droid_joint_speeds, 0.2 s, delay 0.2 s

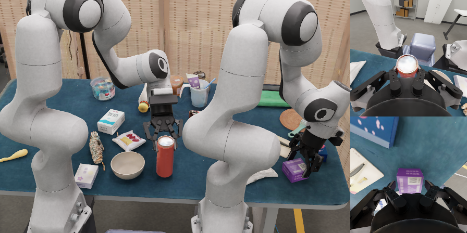R joints -16 16 -28 -147 22 141 -44, 265 -503 35, -14 28 -95, -90 -44 0, 85. L joints -13 13 -21 -138 -34 110 105, 211 -51 130, -74 -20 -64, -29 95 5, 51. Camera -871 -207 1088, 79 9 -61, 11 -99 0

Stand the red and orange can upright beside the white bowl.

[-0.01, 0.00, 0.01, 0.00, 0.01, 0.01, -0.02, 0.00, -0.01, 0.06, -0.01, 0.00, 0.03, 0.06, 0.01, 0.88]
